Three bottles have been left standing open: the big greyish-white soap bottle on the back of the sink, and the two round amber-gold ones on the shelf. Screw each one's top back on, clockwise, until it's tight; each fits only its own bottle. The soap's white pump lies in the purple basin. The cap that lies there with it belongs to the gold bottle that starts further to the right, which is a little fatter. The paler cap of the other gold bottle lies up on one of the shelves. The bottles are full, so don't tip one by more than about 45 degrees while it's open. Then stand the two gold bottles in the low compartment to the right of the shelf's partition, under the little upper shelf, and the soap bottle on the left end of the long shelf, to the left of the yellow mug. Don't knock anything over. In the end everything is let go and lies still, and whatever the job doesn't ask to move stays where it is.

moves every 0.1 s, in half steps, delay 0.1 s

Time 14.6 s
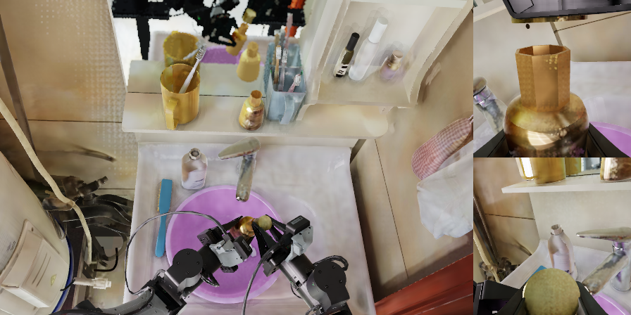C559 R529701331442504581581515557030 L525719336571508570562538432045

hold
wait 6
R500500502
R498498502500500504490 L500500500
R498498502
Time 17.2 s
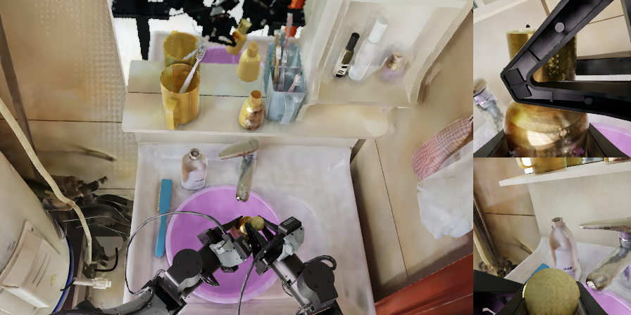C559 R526707333442502581580518557030 L525719336571508570563538432045

R496516502
R498516502
R498514500
R498514500
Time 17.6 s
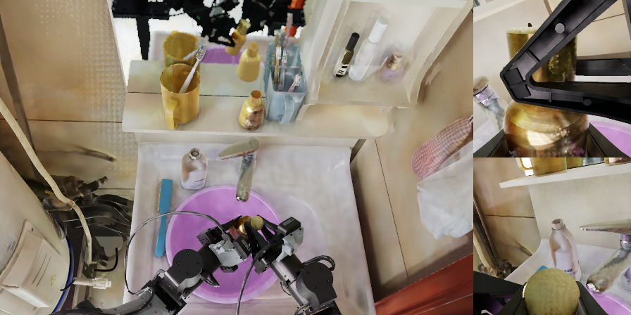C559 R525707334442500581580518557030 L525719336570508571563538433045

R498514500
R498514500
R498514500
R498514500
R500514500
R500512498
R500510498
R500510498
R500510498
R500510498
R500510498
R500508498
R498508498
R498508498 L502496500
R498508498
R498508498 L502496500
R498508498 L502496500
R500506500 L502496500
R500506500 L500496500
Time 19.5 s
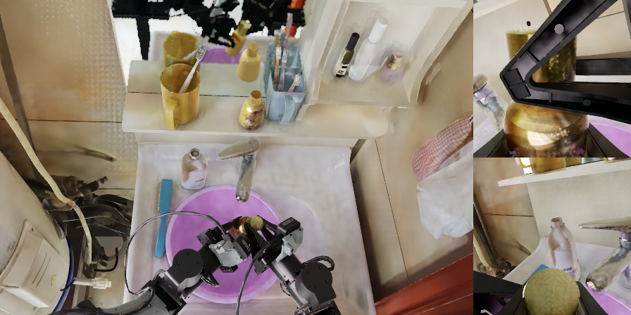C559 R525708334442501582580518557030 L525720336571509570563538432045

R500506500 L500496500
R500506500 L500496500
R500506500 L500496500
R500502500500500500515 L500496500
R500500500500500500515 L500496500
R500498500500500500511
R500482500 L496502504
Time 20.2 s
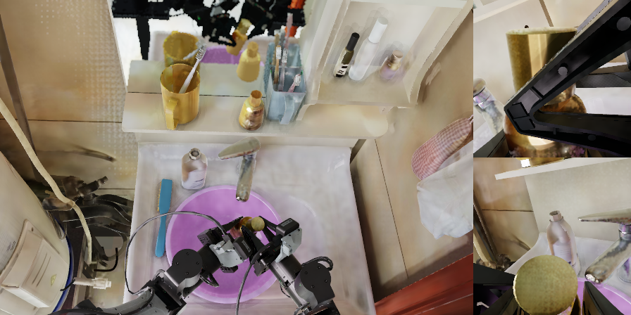C559 R525711334442503582581518556043 L525719336572507569562538431045

R502474496489490485500 L496502504
R506464494474480470500 L496502504
R505438490475470460506 L496492506
R506420494481464459505 L495488508502494498490
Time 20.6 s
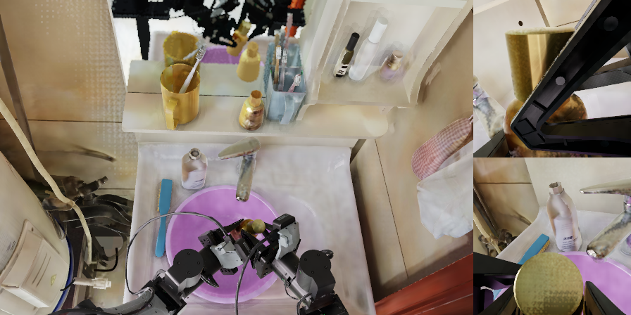C559 R526714331439533573580522557047 L526720335573509567560538430045

R504414498488454447509 L493494510500492500490
R499398510496444440507 L493498508500494500490
R497402518505430428500 L496498506
R500416524508422418500 L496500504
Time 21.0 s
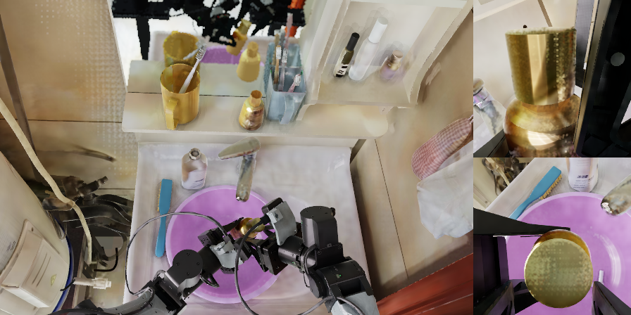C559 R528712326443572539570518570056 L526719335572507569562538431045

R502430532520410417500 L496500504
R503442538532402422500 L496502504
R503452538548388439500 L498502504
R502458532559378456500 L498502504
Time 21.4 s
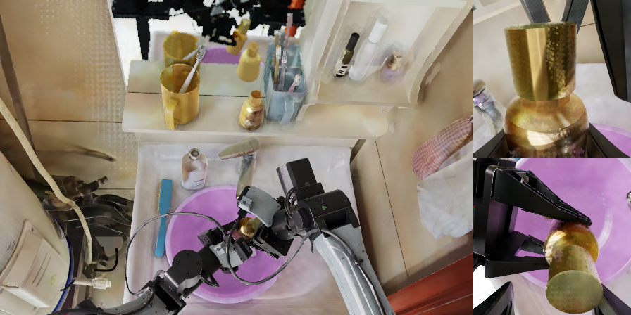C559 R528708327463592513540503592056 L525719335572507569562539432045

R502460526556390472500 L498502504
R502462522549406481500 L498502504
R500466522539434489500 L498502504
R499468520528458494500 L498502504
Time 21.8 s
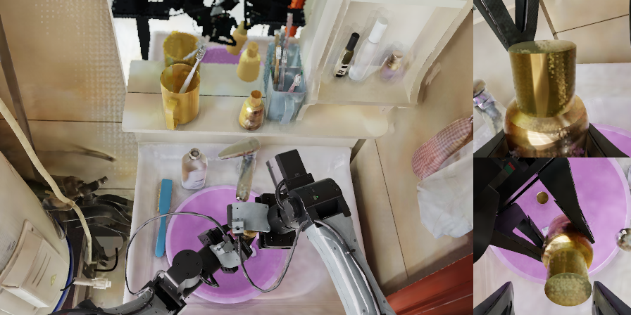C559 R529707328470594513488483598056 L525719335572507569562539432045

R497468518522476500500 L498502504
R497468518518486501500 L498502504
R497468518516492503500
R497466518516494503500
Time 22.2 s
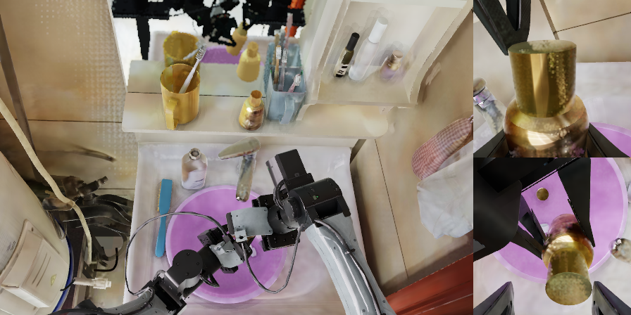C559 R529707328470595513476480595056 L525719335572507569562539432045

R497466518516496503500
R497466518516496505500
R497468518516498505500
R495466518514498505500
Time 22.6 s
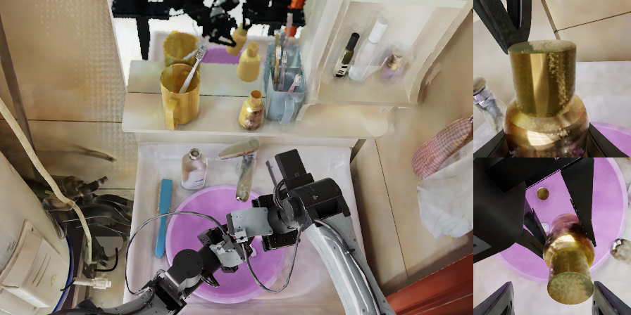C559 R529707328471595513475479595056 L525719336571508570562539432045

R495468518514498505500
R495468518516498505500
R497466518516498505500
R497468518514498505500
R497468518514498505500
R495466518516498505500
R495468518516498505500
R497468518514498505500
R497468518514498505500
R495468518516498505500
R495468518516498505500
R497468518514498505500
R497468518514498505500
R495466518516498505500
R495466518516498505500
R497466518514498505500
R497466518516498505500
R494450526522496508500
R491434535529496510500
R492436533529496510500
R494450528524498508500
R499466516516498505500
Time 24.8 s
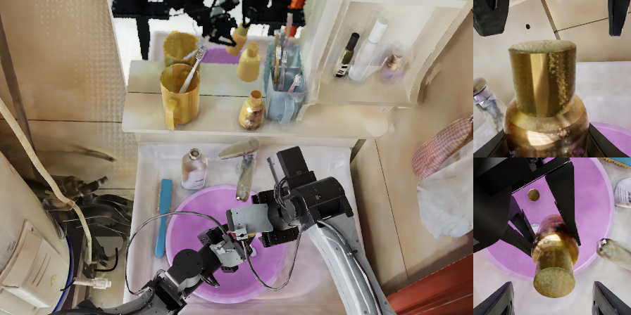C559 R529704330469594517474474593056 L525719336571508570562539432045

R499472514514498503500
R499476510510500503500
R501480508510500503500
R500484506506500502500
R502490504
R502490504504500500500
R500488504
R499484508508500503500
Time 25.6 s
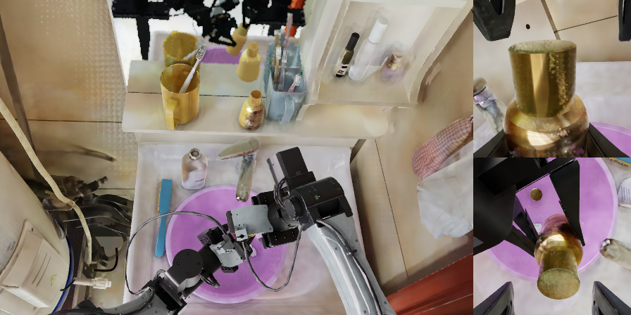C559 R529705329470594516474476594056 L525719336571508570562539432045

R499484510508500503500
R499484510508500503500
R499484510508500503500
R499484510508500503500
R499484510508500503500
R499484510508500503500
R499484510508500503500
R499484510508500503500
R499486508506500502500
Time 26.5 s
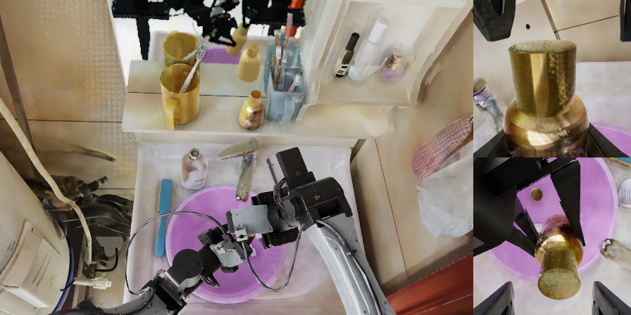C559 R529705329469594516474475593056 L525719336571508570562538432045

R500488504
R502488504
R502488504
R500488504
R500490504
R500490504
R502490504
R502490504
R500490502
R500492502
R502492504
R502492502
R500492502
R500492502
R500498504
R498510506
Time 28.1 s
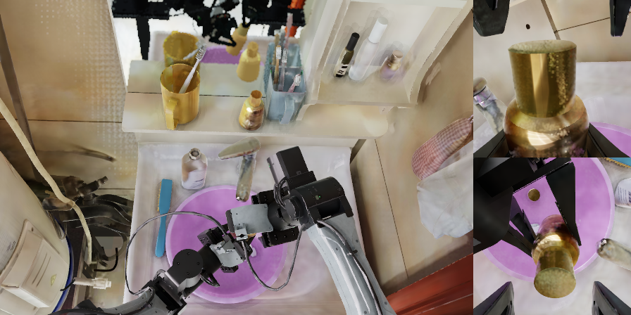C559 R529704330469593517474474593056 L525719336571508570562538432045

R496520506
R496532498
R496530494
R497524492
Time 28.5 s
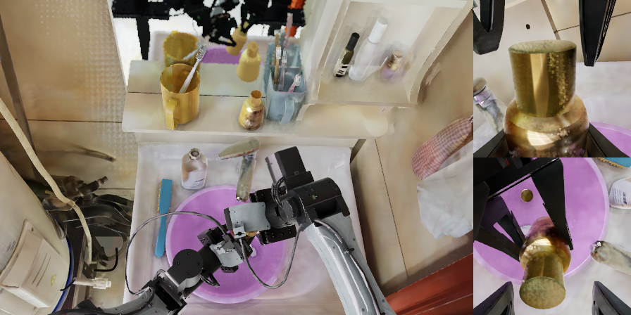C559 R528707332468593519474472592056 L525719336571508570562538432045

R497518492
R499516490500500498461
R499512490500502498461
R501506490500502500481
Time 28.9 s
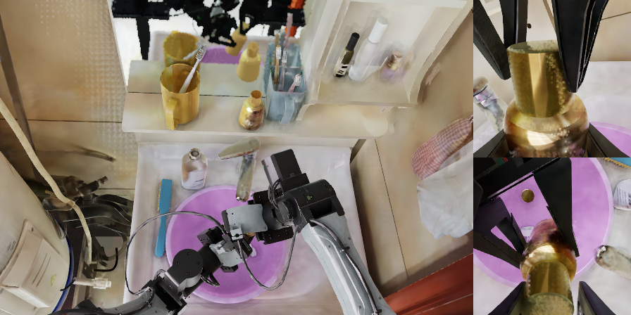C559 R527710333469593519473473592033 L525719336570508571563538433045

R503504490498502500488 L504498494
R503504490498502500488 L504498494
R501502490498502500488 L502498496
R498514494 L504498494
R496522496 L504498494
R494528496 L502498496
R494524494485538507490 L504494494
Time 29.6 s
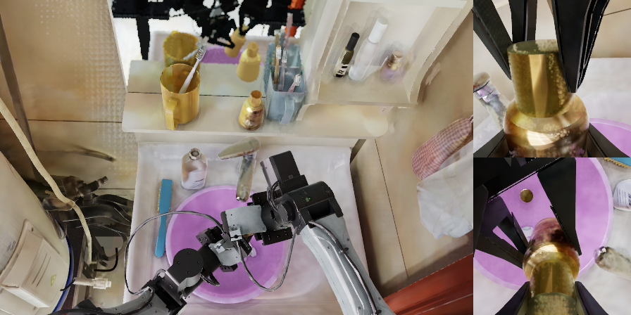C559 R526711333468593520473471592030 L524720337569509572564538433045

R497520492471574516490 L507492492
R499520492460604521490 L509492491502506498490
R499520492454620525490 L509492491502506498490
R499520492452626527490 L509492491502506496490
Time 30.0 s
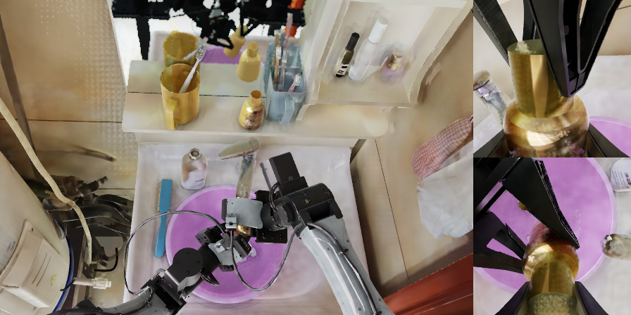C559 R526711333468593521506480598030 L524720337569510572564539433045

R496518494452630529490 L509490493502506496490
R498518494452632529490 L509490491502506496490
R500516494450636529490 L509490491502506496490
R500514494450640531490 L509490491500504496490
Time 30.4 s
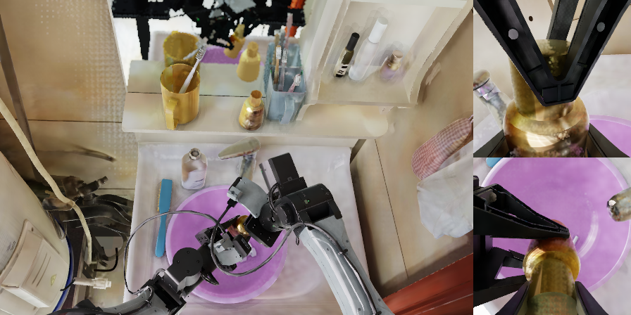C559 R526711333469593521566506575030 L524721337569510571563539433045

R500500500500500500490 L509490493500504496490
R500500500500500500490 L504486494
R498498500502492500490 L504484496506500498490
L504484496506500496490
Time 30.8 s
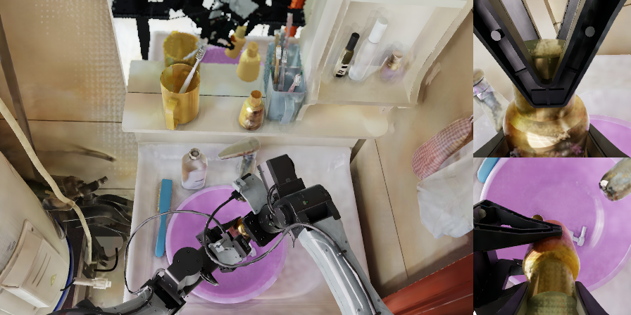C559 R526712332471593521574508567030 L524721336571511570562537431045

L504484496506500496490
R498502502 L504486496506500498490
R498508502 L504486496506500498490
R496508502496514504490 L504484496506500496490
R496510502489528507490 L504484496506500496490
R498510502485542511490 L504486494506500498490
R498512502481552513490 L506486494506502498490
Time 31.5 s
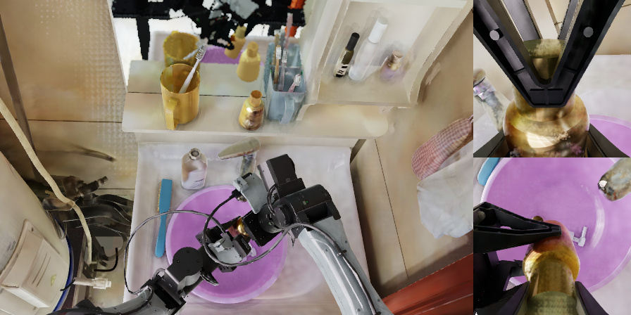C559 R526712332470593521575509565030 L524721337570511570563537432045

R500500500500500500490 L506486494506502498490
R500500500500500500490 L506486494506502498490
L506484494506500498490
L504484496506500498490
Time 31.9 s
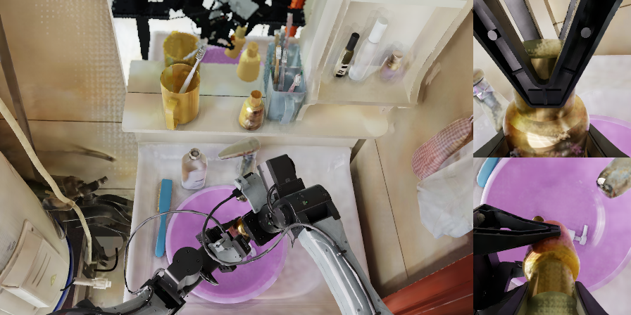C559 R526712332471593521577510563030 L524721336571511570562537431045

R500500500504486496490 L504484496506500496490
R500500502511470493490 L506484494506500496490
R500502502515456491490 L504486494506500498490
R500504502517448487490 L504486494
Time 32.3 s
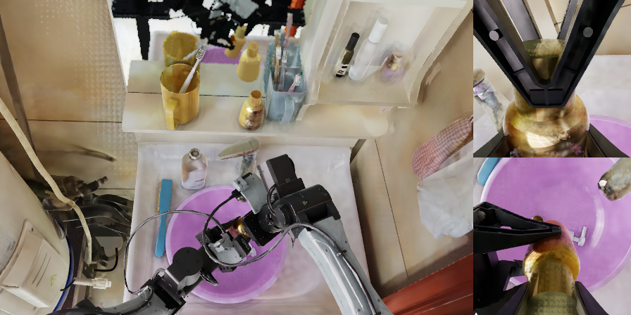C559 R526712332470593521573508567030 L524721337570511570563537432045

R498510502513460491490 L506486494504502498490
R496518504509474493490 L506486494504502496490
R496522504504486496490 L507486492504502496490
R496524502500492496490 L509486493504504496490
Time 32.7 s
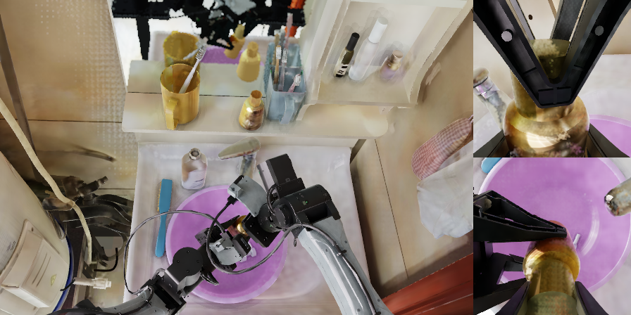C559 R525712333469593522561501579030 L523721337568511572564538434045

R498524498498494496490 L511486489504508496490
R500522496498496496490 L513486487504508496490
R500524496498496496490 L513486487504508496490
R500522496492512499490 L513486487504508496490
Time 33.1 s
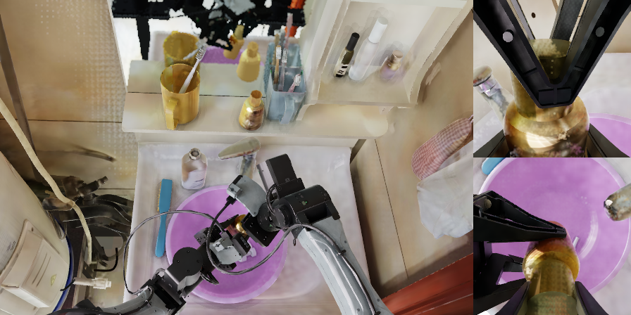C559 R525712333469592523560501580030 L523721338568511573565538434045

R500522496486526503490 L513486487504508496490
R500522496481542507490 L515486487504508496490
R502520496477552508490 L513486487504508496490
R502520496475560510490 L513486487504508496490
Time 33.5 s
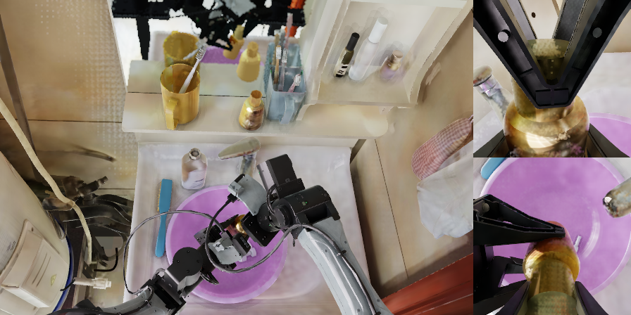C559 R525712333469592523566504575030 L523721338568511573565539434045

R502518496475562512490 L513486487504508496490
R502518498475566512490 L513486489502508496490
R500500500500500500490 L511486489502506496490
R500500500500500500490 L509484493504504496490
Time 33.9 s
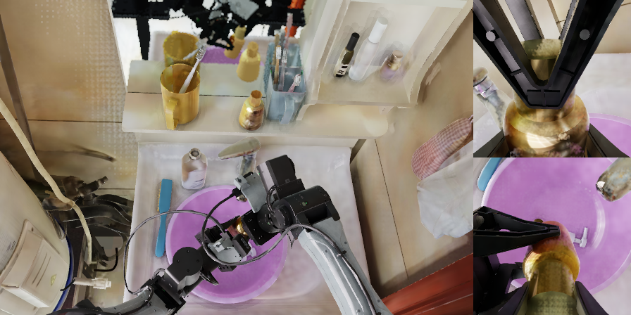C559 R525712333470593522578510562030 L524721337569511571563538432045

L509484493506502496490
L509484493506502496490
R498504502 L509486493506502496490
R496508504 L509486493504502496490
R498508502496514504490 L509486493504502496490
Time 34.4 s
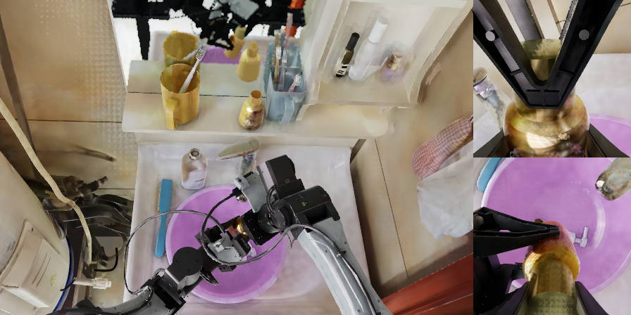C559 R525712333470593522578510562030 L524721337569511571563538432045

R498508502489528507490 L509486493504504496490
R498508502485542511490 L509486493504504496490
R500500500500500500490 L509486491504504496490
R500500500500500500490 L509486493504502496490
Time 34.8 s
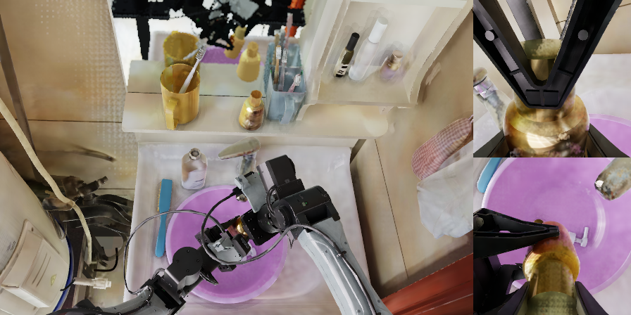C559 R525712333470593522579511560030 L524721337570511571563537432045

L509486493506502498490
L509486493506502498490
L504494496504502498514
L500500500502500498513
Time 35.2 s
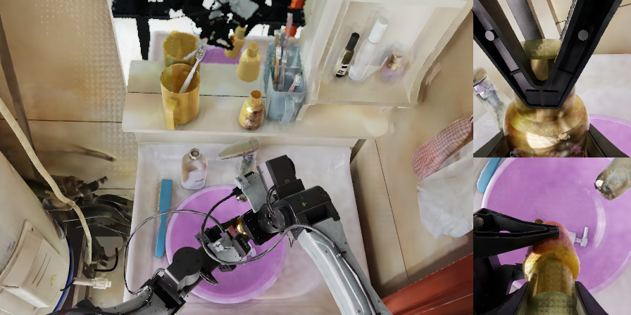C559 R525712333470593522579511560030 L524720337570510571563537432049

L496514502500500500509
L492542503494498506500
L490550505491498507500
L488562505489498509500
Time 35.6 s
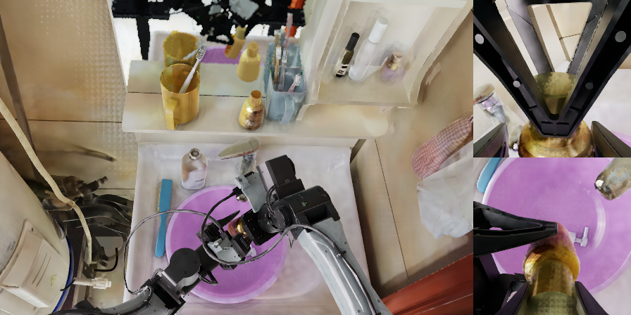C559 R525712333470593522579511560030 L524716337571503570564538433057

L488572505487498511500
L483578507487496513500
L481582507485496513500
L479582507485496513500
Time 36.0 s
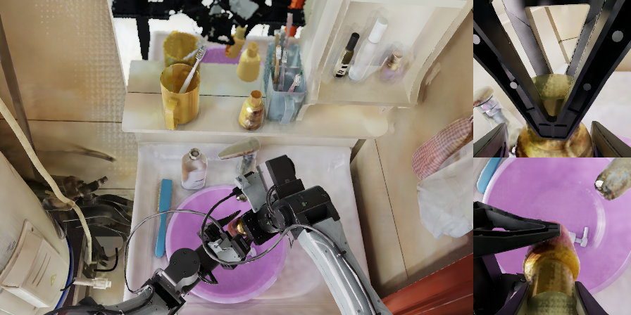C559 R525712333470593522579511560030 L525716337572502570564538433057

L478584504485496513500
L480580503485496513500
L482576501485496513500
L484572501485496513500
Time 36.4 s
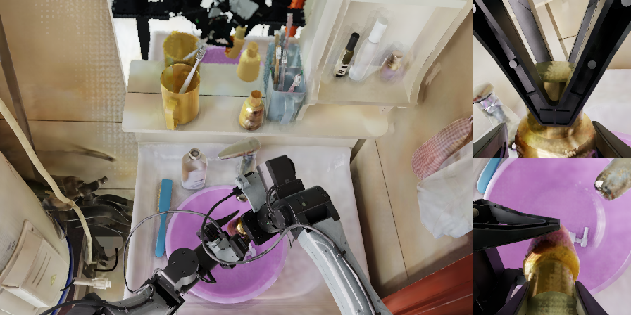C559 R525712333470593522579511560030 L524718338572502570564538433057

L482572501485496513500
L482572501485496513500
L482572501485496513500
L482570501485496513500
L482570501485494513500
L488556501489496511500
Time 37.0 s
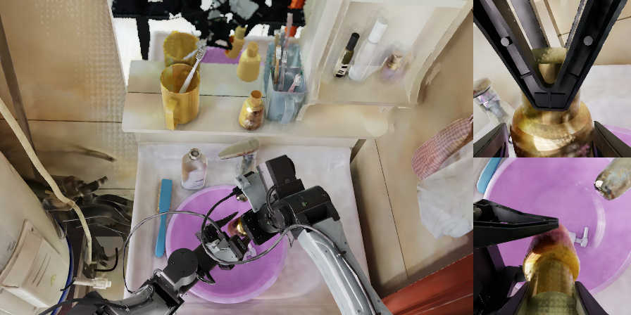C559 R525712333470593522579511560030 L523721337572505570563538432057

L490544501491496509500
L490544501491496509500
L490542501491496507500
L490542501491496507500
L490542501491496509500
L490542501491496507500
L490540501491496507500
L488542501491496507500
L488540501491496507500
L490542501491496509500
L490542501491496509500
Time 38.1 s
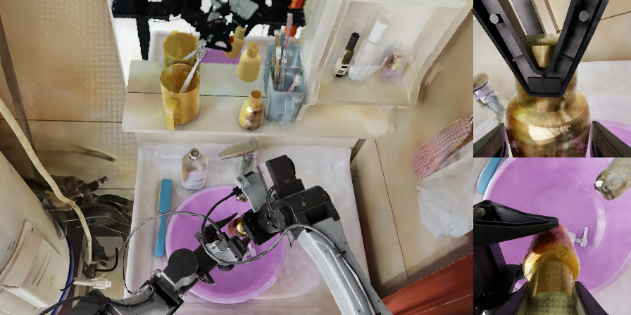C559 R525712333470593522579511560030 L523722337572505570563538432057

L488540501491496507500
L490540501491496507500
L490542501491496509500
L488542501491496509500
L490540501491496507500
L490540501491496507500
L488542501491496509500
L488542501491496509500
L490540501491496507500
L488540501491496507500
L490542501491496509500
L490542501491496509500
L490540501491496507500
L488540501491496507500
L488542501491496509500
L490542501491496509500
L490540501491496507500
L490540501491496507500
L490540501491496509500
L488542501491496509500
L488540501491496507500
L488540501491496507500
L490540501491496509500
L490542501491496509500
L490540501491496507500
L490540501491496507500
L488540501491496507500
L488540501491496507500
L490540501491496507500
L488544503491496507500
L486550503491496507500
L484554503491496509500
L484558503489496509500
L484554503491498509500
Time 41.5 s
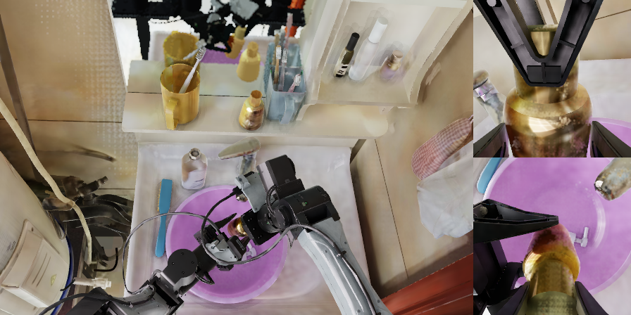C559 R525712333470593522579511560030 L523723338571505570564538433057

L486554503491498507500
L486552501491498507500
L488552499489498509500
L488546499489498509500
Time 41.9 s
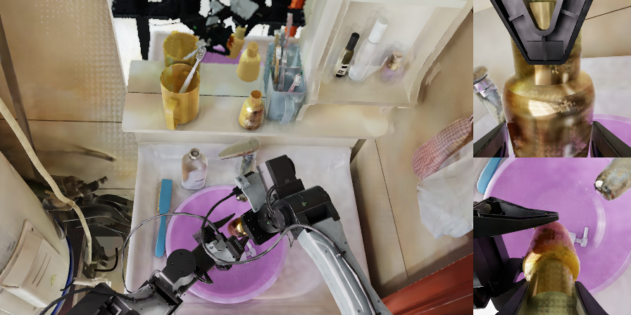C559 R525712333470593522579511560030 L522725338571505570564538433057

L488542499491498507500
L488542499491496507500
L488542499491496509500
L488542499491496509500
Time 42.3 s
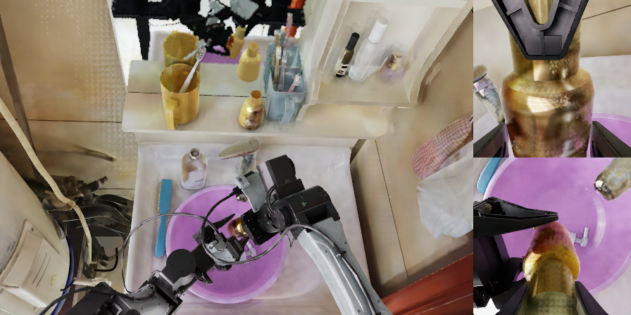C559 R525712333470593522579511560030 L522725338571505570563538432057

L488542499491496507500
L488542499491496507500
L488542499491496509500
L488542499491496509500
L488542499491496509500
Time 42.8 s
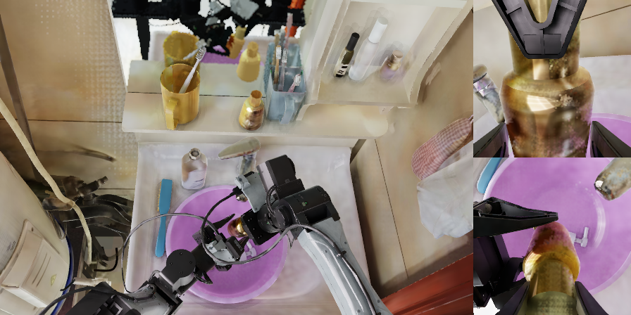C559 R525712333470593522579511560030 L522725338571505570563538432057

L488542499491496509500
L488542499491496509500
L488542499491496509500
L488542499491496509500
L490536501491496507500
L492522503496498504500
L496510504
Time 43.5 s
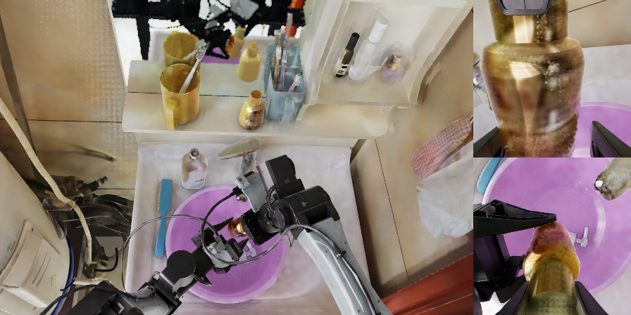C559 R525712333470593522579511560030 L521730338571510570562537431057

L496506502
hold
hold
hold
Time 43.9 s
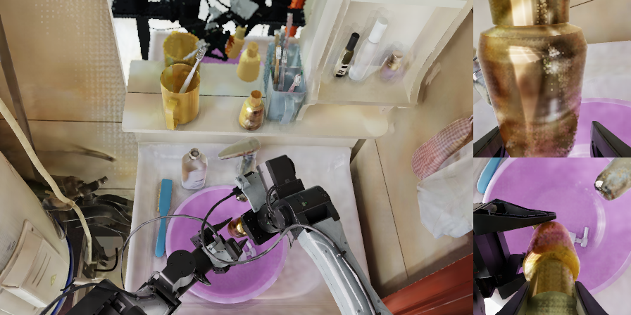C559 R525712333470593522579511560030 L521731338571510570563537431057

L500494500
L502488500
L504482498
L508474497
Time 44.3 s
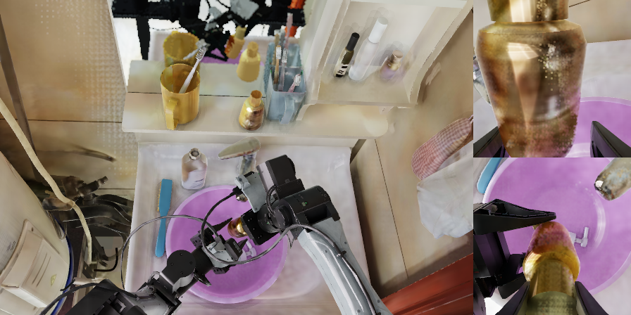C559 R525712333470593522579511560030 L521732338571512570562537431057

L508460497
L508452499506498496500
L512452499506500494500
L514452499508500495500
